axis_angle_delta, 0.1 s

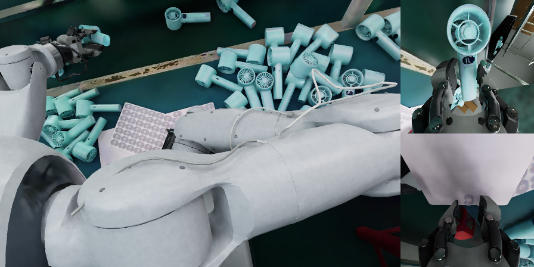R 143 -256 19, -1 0 -100, 88 -47 -1, 35. L 534 29 145, 64 -45 -63, 63 -17 76, 31. Camera 12 -343 800, 24 14 -96, -15 -97 -18

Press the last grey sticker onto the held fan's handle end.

right position: 0.0 0.0 -0.3; rotation: 0.29 -0.19 0.94 0.1; gripper: 3.5
left position: 0.0 0.0 0.0; gripper: 0.9
